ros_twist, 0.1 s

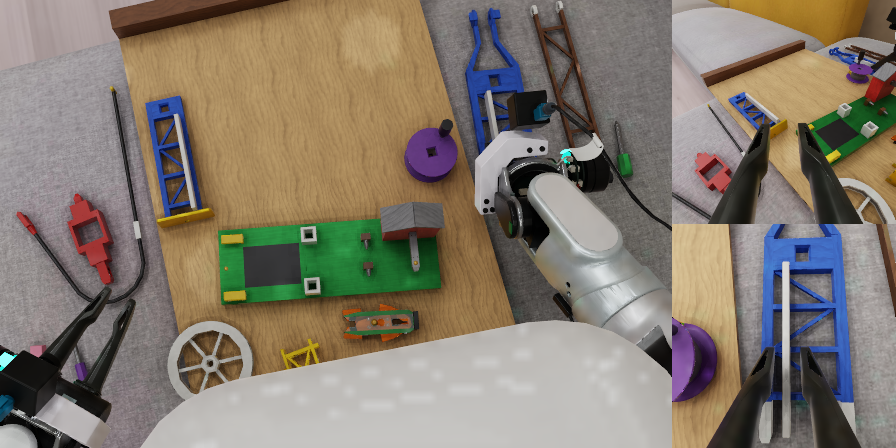R 361 -206 24, 62 -4 -79, -9 -100 -2, 17. L 255 196 152, 77 -59 -25, -61 -80 -1, 18. Camera 163 17 781, 19 -4 -98, -20 -98 0

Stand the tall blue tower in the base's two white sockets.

right_twist: {linear: {x: 0.000, y: 0.002, z: -0.006}, angular: {x: 0.00, y: 0.00, z: 0.00}}
right_gripper: {position: 0.014}
left_twist: {linear: {x: 0.000, y: 0.000, z: 0.000}, angular: {x: 0.00, y: 0.00, z: 0.00}}
left_gripper: {position: 0.018}
